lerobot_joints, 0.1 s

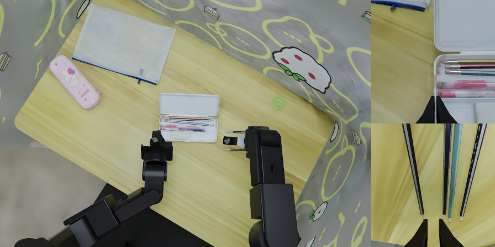R joints -73 7 91 -38 -10 75 34, 570 -140 54, 12 -25 -96, 89 46 -1, 12. L joints 5 1 -28 92 -10 57 -51, 425 167 24, 69 40 -60, 49 -87 -2, 2. Camera 395 41 1278, 9 5 -99, 53 -85 0
{"right_j1.pos": -72.9, "right_j2.pos": 7.1, "right_j3.pos": 90.8, "right_j4.pos": -37.8, "right_j5.pos": -9.8, "right_j6.pos": 74.9, "right_j7.pos": 33.6, "right_grip.pos": 12, "left_j1.pos": 5.1, "left_j2.pos": 0.7, "left_j3.pos": -28.1, "left_j4.pos": 91.9, "left_j5.pos": -10.5, "left_j6.pos": 57.1, "left_j7.pos": -51.0, "left_grip.pos": 2}

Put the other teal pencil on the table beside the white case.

{"right_j1.pos": -71.0, "right_j2.pos": 2.5, "right_j3.pos": 84.0, "right_j4.pos": -41.2, "right_j5.pos": -22.1, "right_j6.pos": 72.9, "right_j7.pos": 51.7, "right_grip.pos": 11, "left_j1.pos": 5.0, "left_j2.pos": 0.6, "left_j3.pos": -28.1, "left_j4.pos": 91.9, "left_j5.pos": -10.6, "left_j6.pos": 57.0, "left_j7.pos": -51.6, "left_grip.pos": 0}
